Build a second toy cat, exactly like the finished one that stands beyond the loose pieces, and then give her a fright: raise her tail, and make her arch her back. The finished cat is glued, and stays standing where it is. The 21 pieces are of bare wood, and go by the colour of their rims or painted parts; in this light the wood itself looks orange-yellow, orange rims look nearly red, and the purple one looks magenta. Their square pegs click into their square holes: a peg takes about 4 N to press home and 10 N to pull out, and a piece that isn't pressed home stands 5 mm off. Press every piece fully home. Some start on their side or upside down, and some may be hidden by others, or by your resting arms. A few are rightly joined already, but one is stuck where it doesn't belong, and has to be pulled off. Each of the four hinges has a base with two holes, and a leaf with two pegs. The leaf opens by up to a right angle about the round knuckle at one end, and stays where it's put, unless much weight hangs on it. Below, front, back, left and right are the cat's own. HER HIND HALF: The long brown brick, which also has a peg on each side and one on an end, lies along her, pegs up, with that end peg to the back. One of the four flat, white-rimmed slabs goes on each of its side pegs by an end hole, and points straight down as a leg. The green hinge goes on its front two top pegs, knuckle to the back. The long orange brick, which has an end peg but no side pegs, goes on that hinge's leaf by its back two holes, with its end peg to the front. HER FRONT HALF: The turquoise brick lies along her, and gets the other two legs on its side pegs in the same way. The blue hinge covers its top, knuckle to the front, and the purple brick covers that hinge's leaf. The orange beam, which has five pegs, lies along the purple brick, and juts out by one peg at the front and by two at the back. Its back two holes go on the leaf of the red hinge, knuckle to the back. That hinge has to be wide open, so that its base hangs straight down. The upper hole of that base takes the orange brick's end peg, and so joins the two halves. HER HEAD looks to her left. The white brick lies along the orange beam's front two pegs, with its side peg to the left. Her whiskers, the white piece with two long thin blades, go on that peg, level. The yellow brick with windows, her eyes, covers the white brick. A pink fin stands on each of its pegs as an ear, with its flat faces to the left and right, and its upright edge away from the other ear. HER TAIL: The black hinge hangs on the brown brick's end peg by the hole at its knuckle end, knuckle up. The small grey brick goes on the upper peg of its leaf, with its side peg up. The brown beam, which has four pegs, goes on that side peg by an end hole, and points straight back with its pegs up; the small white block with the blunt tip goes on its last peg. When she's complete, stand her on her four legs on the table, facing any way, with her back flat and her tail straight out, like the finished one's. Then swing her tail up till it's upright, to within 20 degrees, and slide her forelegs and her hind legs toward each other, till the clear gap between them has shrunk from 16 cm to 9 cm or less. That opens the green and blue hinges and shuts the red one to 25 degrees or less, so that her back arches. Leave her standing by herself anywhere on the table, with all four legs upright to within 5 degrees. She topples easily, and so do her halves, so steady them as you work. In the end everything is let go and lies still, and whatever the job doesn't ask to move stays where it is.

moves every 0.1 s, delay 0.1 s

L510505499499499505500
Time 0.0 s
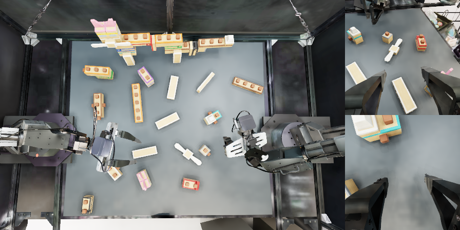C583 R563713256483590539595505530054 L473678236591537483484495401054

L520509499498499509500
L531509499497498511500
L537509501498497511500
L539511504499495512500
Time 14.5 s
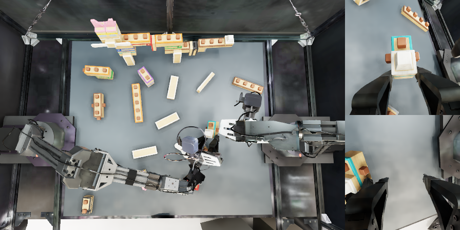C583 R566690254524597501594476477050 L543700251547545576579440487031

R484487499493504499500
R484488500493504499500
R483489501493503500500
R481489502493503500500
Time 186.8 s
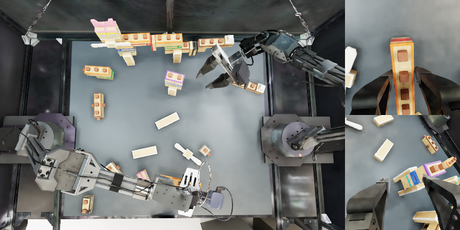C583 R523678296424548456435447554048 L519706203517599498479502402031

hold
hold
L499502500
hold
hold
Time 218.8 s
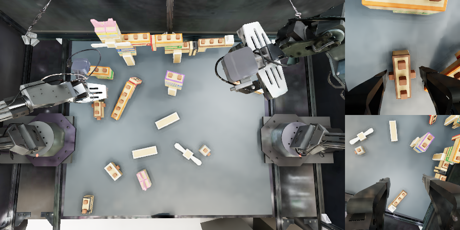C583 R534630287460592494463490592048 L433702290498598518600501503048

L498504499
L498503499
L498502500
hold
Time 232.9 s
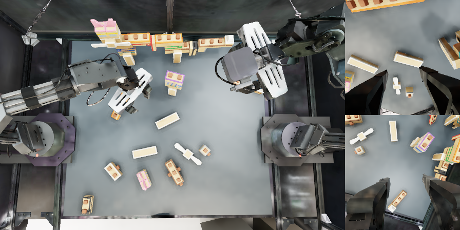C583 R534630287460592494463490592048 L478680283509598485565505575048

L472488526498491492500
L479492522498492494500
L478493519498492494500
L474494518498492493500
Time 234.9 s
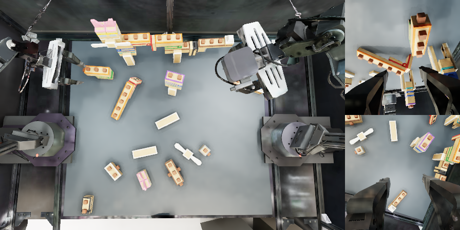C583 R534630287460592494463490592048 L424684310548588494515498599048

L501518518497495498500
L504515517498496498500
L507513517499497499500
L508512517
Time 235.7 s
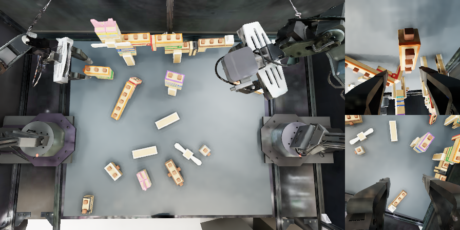C583 R534630287460592494463490592048 L426694317549587494511501599048

L506507508
L506507508
L506507508
L505504507
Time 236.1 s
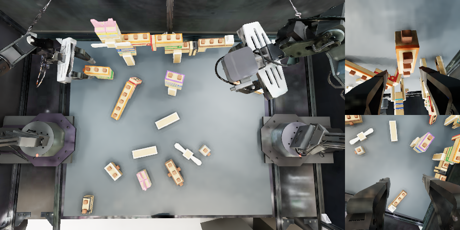C583 R534630287460592494463490592048 L428696318549587494511501599048

L503502506
L502500506
L502500506
L502500506
L502500506
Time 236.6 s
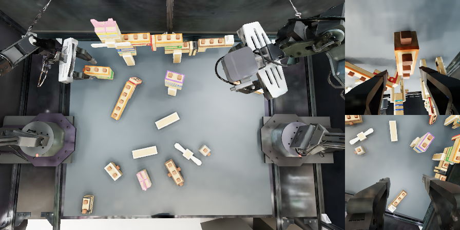C583 R534630287460592494463490592048 L428697318549587494511501599048

L501500504
L501500503
L500500502
hold
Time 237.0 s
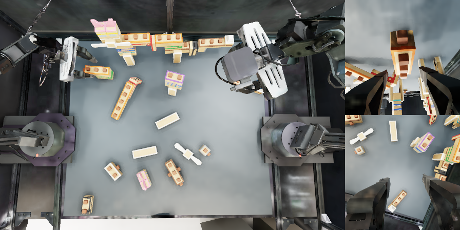C583 R534630287460592494463490592048 L429697319550587494510501599048

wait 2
L503503500
L505506500500499499500
L506509500
L506511498
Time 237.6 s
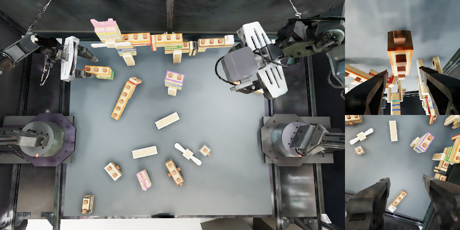C583 R534630287460592494463490592048 L430698320550586495509500600048

L506511496
L505512494
L504512494
L502510494
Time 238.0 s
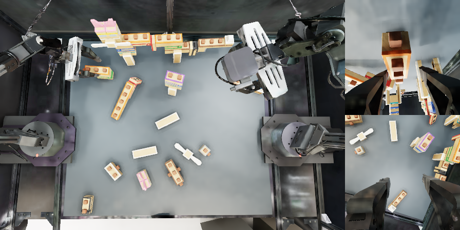C583 R534630287460592494463490592048 L432701321551586496509499600048

L502509494
L502510493
L503510493
L501508493
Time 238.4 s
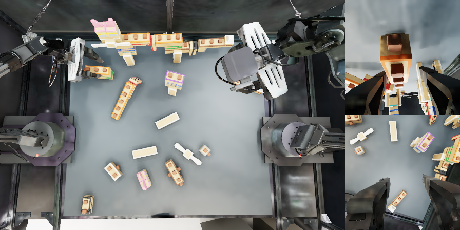C583 R534630287460592494463490592048 L433703321551586496509499600048

L500506493
L499505493
L499505493
L499504493
L499504493
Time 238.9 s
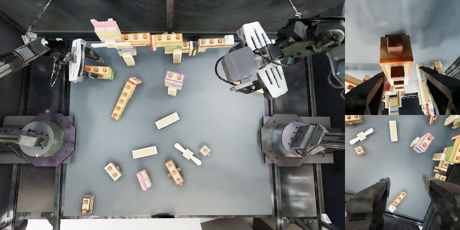C583 R534630287460592494463490592048 L434704321551586496509500600048

L499503496
L499501498
L499501498
hold
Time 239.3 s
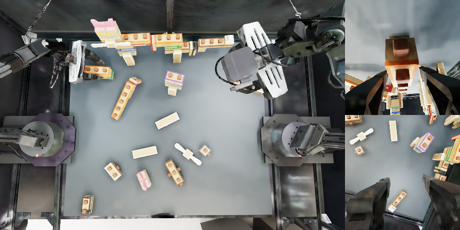C583 R534630287460592494463490592048 L433704320550586495509501600048

hold
hold
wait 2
L500500500501500500460
L500500500501500500460
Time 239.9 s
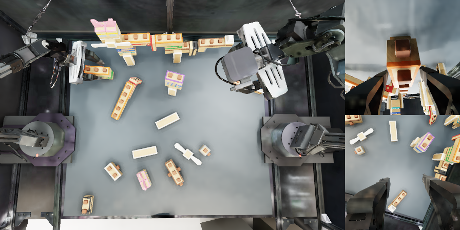C583 R534630287460592494463490592048 L433705319550586495509501600042

L501499501501500500465
L501499501500500500469
L501499501500500500469
L501499501501500500469
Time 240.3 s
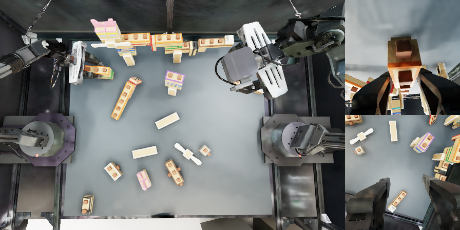C583 R534630287460592494463490592048 L433705319550586495509501600031

L500489501
L498480500501499499490
L495471498503498498490
L492467498505497498490
L491465495507496498490
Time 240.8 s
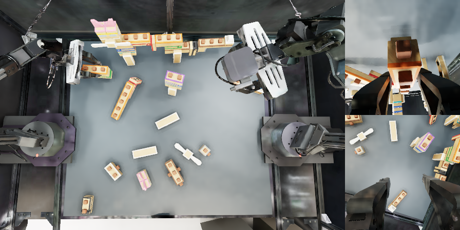C583 R534630287460592494463490592048 L433698318551586497509498600031

L492466491507496498490
L502466487508500497490
L511466486509503496490
L524466482508508496490
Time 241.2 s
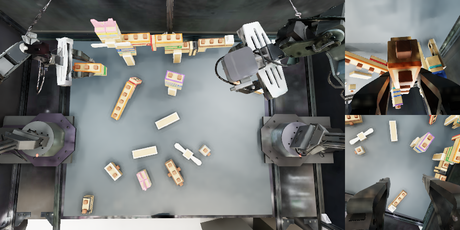C583 R534630287460592494463490592048 L432685315554584507507487599031

L532465480507510496490
L535470481505511497490
L535472484505511497490
L531477487503510497490
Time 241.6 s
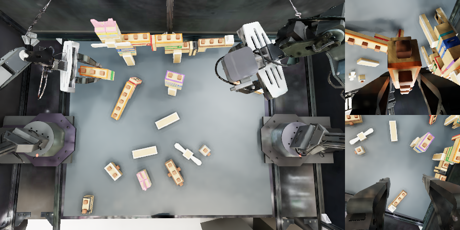C583 R534630287460592494463490592048 L443675307558581506518480596031

L532482487501510498490
L535486486500510499490
L535490485499510499490
L536493483498510500490
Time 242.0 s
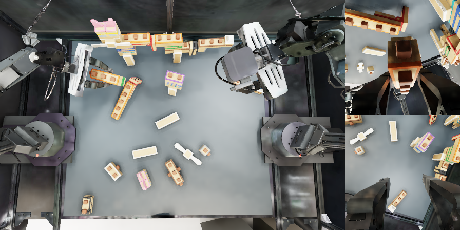C583 R534630287460592494463490592048 L454670301560580499530479593031

L536496482498510501490
L537497481498511501490
L536499478498511501490
L535500478498510502490
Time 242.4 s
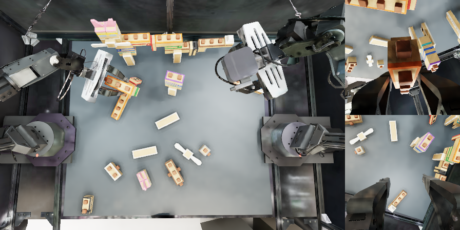C583 R534630287460592494463490592048 L466670293557581488543482588031

L535501475497510502490
L533501474498509502490
L532501473498509501490
L531501472498509501490
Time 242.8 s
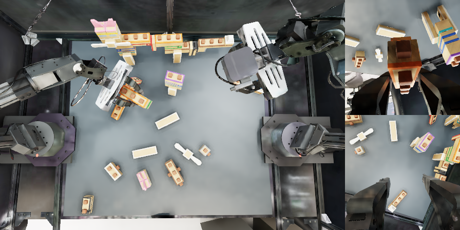C583 R534630287460592494463490592048 L478672284553582479554487583031

L530502471498509502490
L528502469499509502490
L527502468499509502490
L526503467499509501490
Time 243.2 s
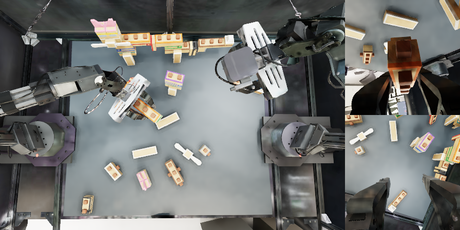C583 R534630287460592494463490592048 L487674272547583471564491576031

L524504466499508501490
L523503466499508502490
L522503464499508501490
L520503464499508501490
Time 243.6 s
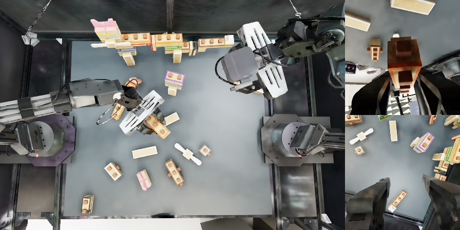C583 R534630287460592494463490592048 L495677260540584465572494569031

L519504464499508501490
L517503463499508501490
L515505462500507502490
L514504463500507502490
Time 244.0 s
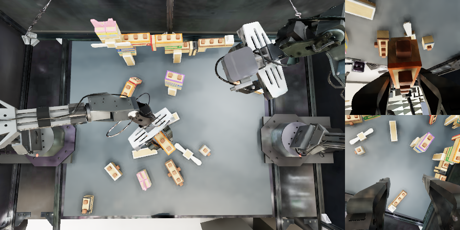C583 R534630287460592494463490592048 L501680246534585460579497561031

L513504463500507501490
L511505465500507501490
L509505470500505500490
L508505477500504500490
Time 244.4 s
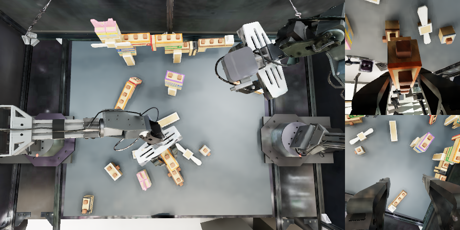C583 R534630287460592494463490592048 L504684233527586457585500553031

L508504483499503500490
L507503486
L506502489499501499490
L506501492
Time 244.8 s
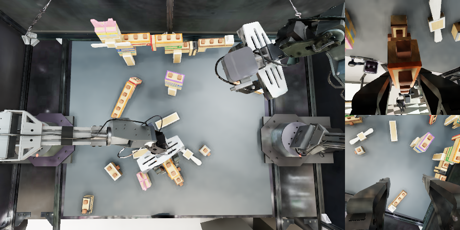C583 R534630287460592494463490592048 L505688227523587456587502550031

L506501494
L506501496
L505503496500501499490
L503504496
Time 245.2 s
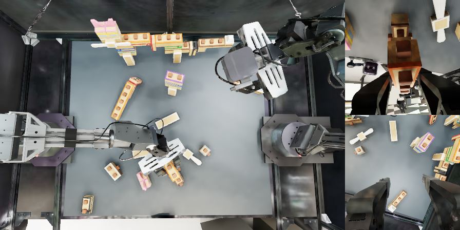C583 R534630287460592494463490592048 L505690225523586456587502550031

L503502497
L503498498
L502497498
L502497499
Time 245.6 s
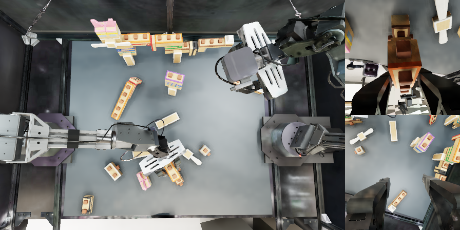C583 R534630287460592494463490592048 L506692224523587455587502549031

L502497499
L502497499
L502497499
L502497499
L502497499
L502497500
L502498501
L502498501
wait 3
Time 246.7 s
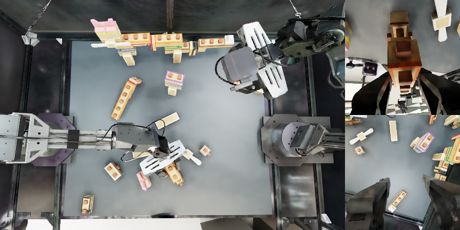C583 R534630287460592494463490592048 L506691224524586455587501549031

hold
L499501500
L499502501
L498504501
L498507501
L498508501
L497511501
L496510500
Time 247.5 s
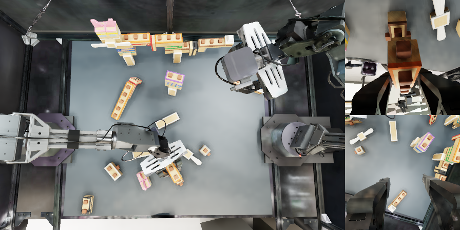C583 R534630287460592494463490592048 L507691224525586455588500548031

L495509500
L495507501
L495506501
L495506501
L495507501
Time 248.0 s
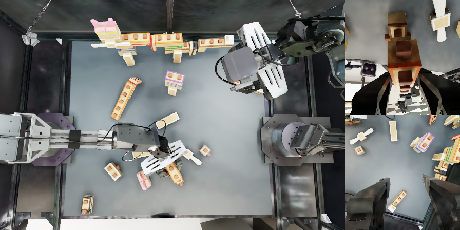C583 R534630287460592494463490592048 L507692224525586455587500548031

L497504500
L498503501
L499502501
hold
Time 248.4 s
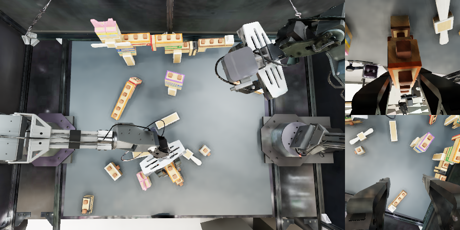C583 R534630287460592494463490592048 L506693224524586455588501548031

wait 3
L500501501
L500502502
L500503501
L500504501
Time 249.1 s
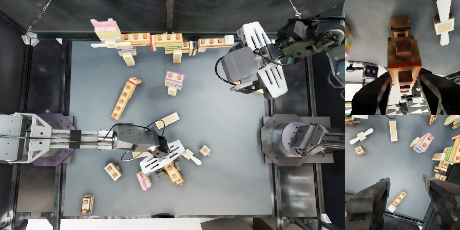C583 R534630287460592494463490592048 L506694224523586455588501548031

L500504501
L500504501
L500502501
hold
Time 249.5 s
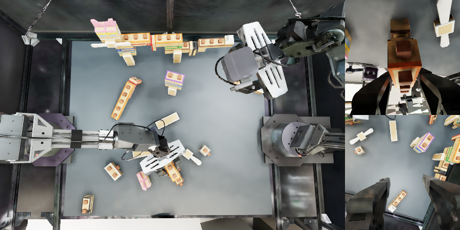C583 R534630287460592494463490592048 L506695224524586455588501548031

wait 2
L500504500
L500506500
L500508500
L500509500
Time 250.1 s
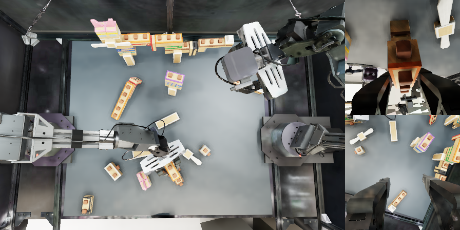C583 R534630287460592494463490592048 L506696224524586455587501549031

L499512500
L498514500
L498515500
L498516500
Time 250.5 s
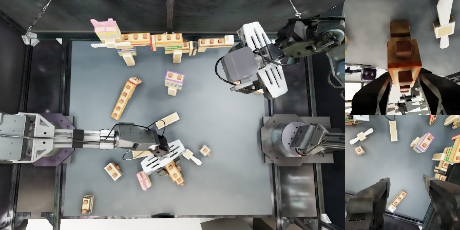C583 R534630287460592494463490592048 L507697224525585454587500549031

L497514500
L497513501
L497512501
L497512501
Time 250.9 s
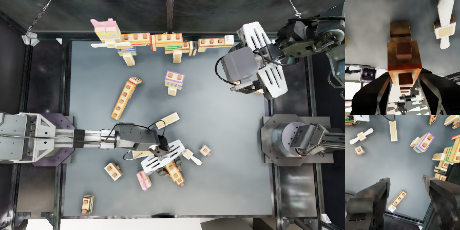C583 R534630287460592494463490592048 L507697224526585454587500549031

L497508501
L497504501
L497502501
L496499501
L497499501
L497499501
L498500500
hold
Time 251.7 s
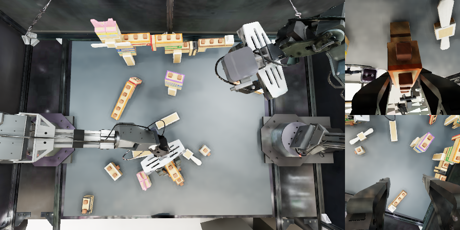C583 R534630287460592494463490592048 L506697224525586455587501549031

hold
hold
hold
hold
hold
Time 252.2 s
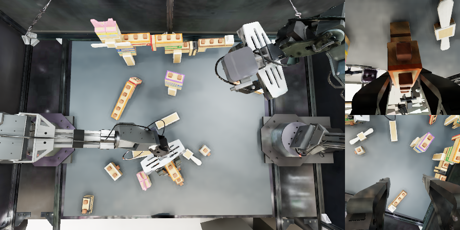C583 R534630287460592494463490592048 L506697224524586455587501549031

hold
L499500500500500500519
L500500500500500500519
L500500500500500500516
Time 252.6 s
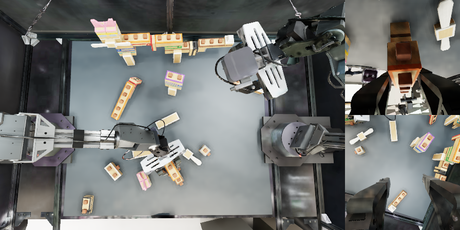C583 R534630287460592494463490592048 L506697224524586455588501548039

hold
L502498499
L501498500
hold
R498503497501497499500 L499494502
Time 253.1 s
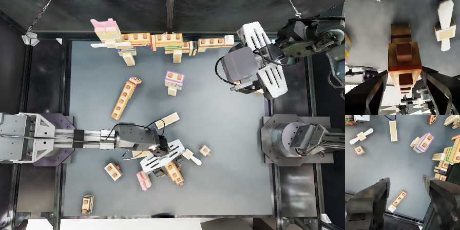C583 R534630287460592494463490592048 L506697224523586455588501548048

R496506494502495498500 L497489504
R494509491503493498500 L496484508
R494509492502494498500 L497485507
R494508492502494498500 L497485509
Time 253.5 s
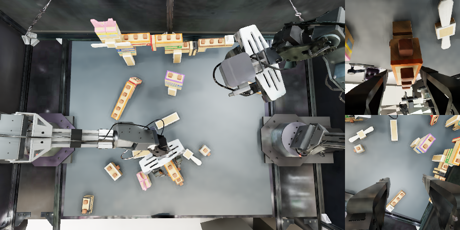C583 R533631286461592495459488591048 L505695225523586455588502548048

R494510493502494497500 L496484510501500498500
R493511491502493497500 L496482510
R493511491503493497500 L495482511501501498500
R495509493502495498500 L495486509
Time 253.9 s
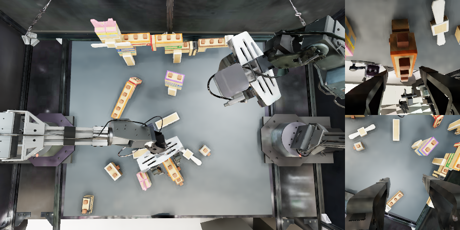C583 R531633284463593495454487588048 L504691227524586455588501548048

R495510491503494498500 L493487510502503498500
R494512490503493497500 L491487511504506497500
R493512488504491497500 L490487512505507496500
R493512488503491497500 L490488512504506496500
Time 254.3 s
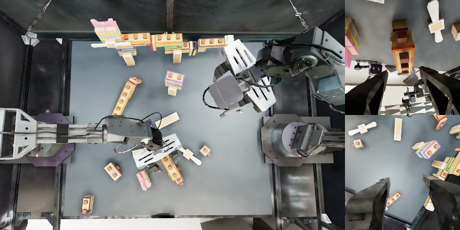C583 R529636281466594496447484583048 L502687230523587457590498544048

R493513488503491497500 L489489512505507495500
R493513487504491497500 L488490513506509495500
R493513486504490497500 L488491513506509495500
R493512486504490497500 L488492512506509496500
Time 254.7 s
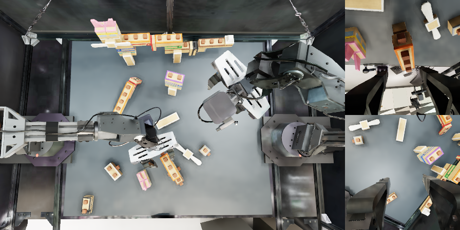C583 R527639277468595497439482577048 L498683233524588459593491535048

R494513487504490496500 L488492512506509496500
R494513486505490497500 L487493512506509496500
R494514486505490497500 L487493512506509495500
R493513485505490497500 L487493513507509495500
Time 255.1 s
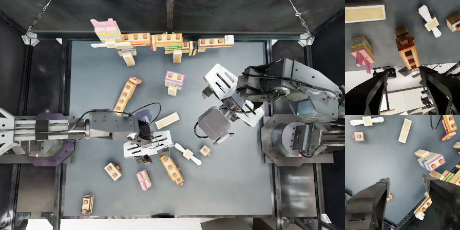C583 R525643272471596498430480568048 L494681235524590462596485523048

R495509490503493498500 L491495509505506497500
R496510489503493498500 L492496510505505497500
R496511489504492497500 L490496511505507497500
R494512486504490497500 L488495512506509496500
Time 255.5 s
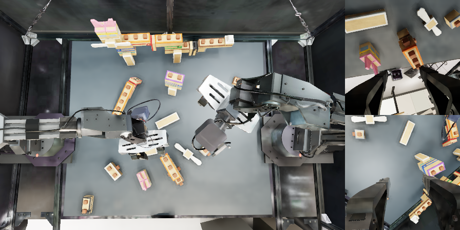C583 R523645269473596500424479561048 L491679237524591465597480514048

R494513485504490497500 L488494513506509496500
R496510489504493498500 L491496510505506497500
R495510489504493498500 L491497510505506498500
R494511488504492497500 L490497510506507498500
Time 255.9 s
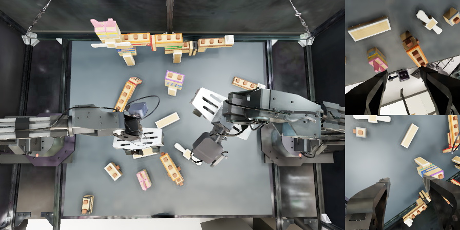C583 R521648265475597502418478553048 L488677240525592468597475504048

R494513487504490497500 L488496511506509497500
R494512486505490497500 L488496512506509497500
R496511488504492498500 L490497511505507497500
R495511488504492498500 L491498510505506498500
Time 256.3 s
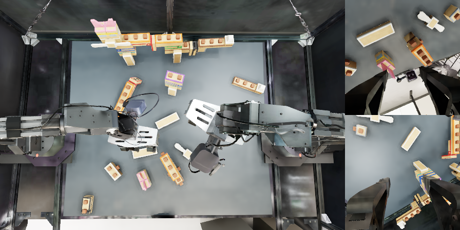C583 R519652261477597504413478543048 L484675242525593471596472493048

R494512488504492497500 L491499510506507498500
R494512487504491497500 L491500511506508498500
R494512486504491498500 L491499511506508498500
R494511487504491498500 L491499511506508498500
